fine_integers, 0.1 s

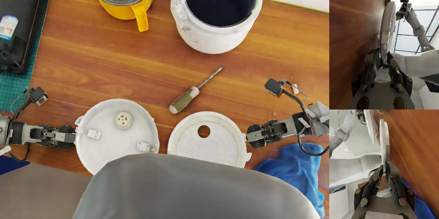R 327 -162 68, -41 84 -35, 16 -31 -94, 5. L 230 275 53, 14 -97 -20, 3 -20 98, 15. Camera 177 20 1048, 17 4 -98, 22 -98 0
32729,-16243,6790,-18894,-4454,2982,540,22999,27518,5337,17710,1323,1064,1462

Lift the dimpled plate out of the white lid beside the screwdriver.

32842,-16700,4923,-19503,-4647,3000,0,22989,27523,5341,17712,1325,1072,0
